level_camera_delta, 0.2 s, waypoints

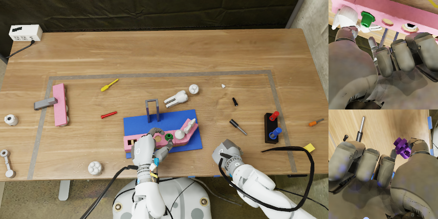R 239 984 239, 51 86 9, 31 -9 -95, 28, tips -63 -146 227, -60 -184 228, -31 -146 129, -10 -149 126, 9 -156 117. L 7 924 315, 54 70 48, -68 2 74, 27, tips -51 146 218, -50 183 219, -20 149 122, 1 151 118, 20 157 110. Camera 1036, 0 91 42, 100 0 0

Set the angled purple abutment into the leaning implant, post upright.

R474477518500503516472i500500500r500500500 L490470497507510505503t500500500i500499500
